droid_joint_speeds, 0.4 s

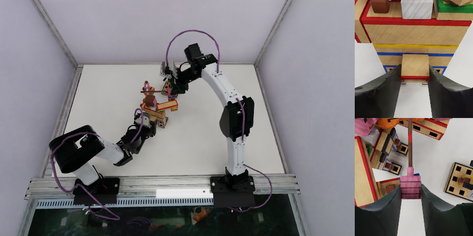R joints 22 120 116 -63 -48 -58, 394 -33 202, -2 79 -62, 100 2 0, 24. L joints -53 96 18 72 -32 -3, 294 60 100, 93 -35 -9, -35 -94 0, 31. Camera -154 -36 928, 48 -3 -88, -2 -100 2

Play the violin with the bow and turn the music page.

[0.06, 0.01, 0.00, 0.06, 0.02, 0.08, 0.77, 0.00, 0.00, 0.00, 0.00, 0.00, 0.00, 1.00]
